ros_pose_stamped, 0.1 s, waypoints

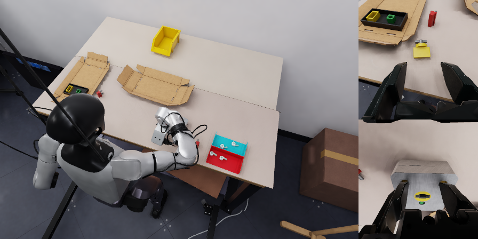R 269 -142 50, 24 -3 -97, 9 100 -1, 47. L 182 260 41, 82 24 -52, 28 -96 0, 51. Camera -145 -360 937, 46 19 -86, 38 -92 0
right_pose: {position: {x: 0.2694, y: -0.1415, z: 0.0505}, orientation: {x: 0.043, y: 0.992, z: -0.012, w: 0.120}}
right_gripper: {position: 0.0475}
left_pose: {position: {x: 0.1823, y: 0.2602, z: 0.0414}, orientation: {x: -0.863, y: -0.125, z: -0.484, w: 0.070}}
left_gripper: {position: 0.0509}

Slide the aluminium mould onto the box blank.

right_pose: {position: {x: 0.2696, y: -0.1417, z: 0.0505}, orientation: {x: 0.042, y: 0.992, z: -0.011, w: 0.120}}
right_gripper: {position: 0.0415}
left_pose: {position: {x: 0.1823, y: 0.2606, z: 0.0412}, orientation: {x: -0.863, y: -0.125, z: -0.484, w: 0.070}}
left_gripper: {position: 0.0524}
